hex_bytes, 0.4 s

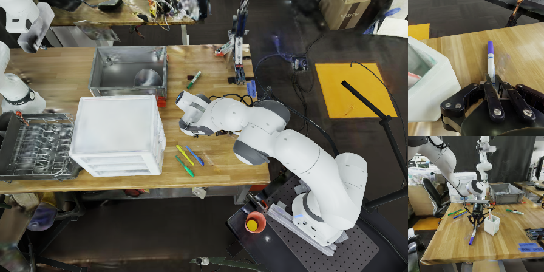R 153 1220 629, 75 64 -17, -23 1 -97, 14. Camera 1229, 1 90 44, 100 -1 0

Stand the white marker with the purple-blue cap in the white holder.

B1F7BD5058543D06B3FF4
